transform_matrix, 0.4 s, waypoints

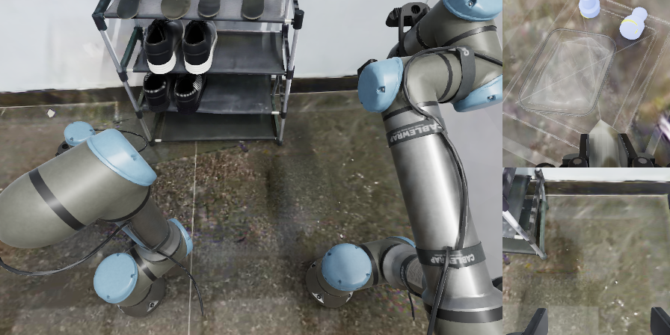R 381 -395 506, 47 1 -88, 3 -100 1, 88. L 389 511 87, 12 32 -94, 94 -35 0, 28. Camera -183 -45 993, 55 -2 -84, -4 -100 0
right matrix: 0.883 0.032 0.468 0.381 0.032 -0.999 0.008 -0.395 0.468 0.009 -0.884 0.506; gripper: 0.088
left matrix: 0.332 0.935 0.123 0.389 0.880 -0.354 0.315 0.511 0.338 0.004 -0.941 0.087; gripper: 0.028

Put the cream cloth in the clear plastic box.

right matrix: 0.883 0.032 0.468 0.381 0.033 -0.999 0.007 -0.395 0.468 0.009 -0.884 0.506
left matrix: 0.331 0.935 0.125 0.390 0.880 -0.354 0.317 0.511 0.341 0.005 -0.940 0.076; gripper: 0.000
